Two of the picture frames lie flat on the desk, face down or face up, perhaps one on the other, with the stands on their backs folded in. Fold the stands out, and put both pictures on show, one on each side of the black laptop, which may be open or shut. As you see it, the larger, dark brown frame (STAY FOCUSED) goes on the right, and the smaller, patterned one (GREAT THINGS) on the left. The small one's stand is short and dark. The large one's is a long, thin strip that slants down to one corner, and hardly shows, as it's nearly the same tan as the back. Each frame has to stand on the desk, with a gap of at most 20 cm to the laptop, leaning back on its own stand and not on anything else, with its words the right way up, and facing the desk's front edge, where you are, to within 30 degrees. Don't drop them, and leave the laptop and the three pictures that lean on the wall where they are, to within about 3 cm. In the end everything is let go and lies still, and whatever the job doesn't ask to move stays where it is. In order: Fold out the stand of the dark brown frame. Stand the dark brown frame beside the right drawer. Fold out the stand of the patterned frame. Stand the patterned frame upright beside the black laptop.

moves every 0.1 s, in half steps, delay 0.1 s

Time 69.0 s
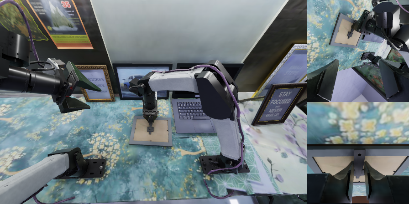C551 R497636324505600503600495497019 L446575316551571548564431533079

R499506502500500500481
R499506502500500500481
R499506502
R499506502
R499506502
R499506502
R499506502
R499506502
R499506502
R499506502
R499506502
R499506502
R499506502
R499506502
R499506502
R499506502
R499506502
R499506502
R499494502516500500490
R500482500529500499490
R501476498543500498490
R500468500553500497490
R503462507558502498490
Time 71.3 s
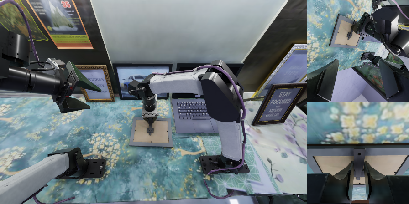C551 R496636322504599512600496499019 L446575316551571548564431533079

R506458513559504499490
R507456519561506500490
R508456517561506500490
R508458514561508500490
R509458512561506500490
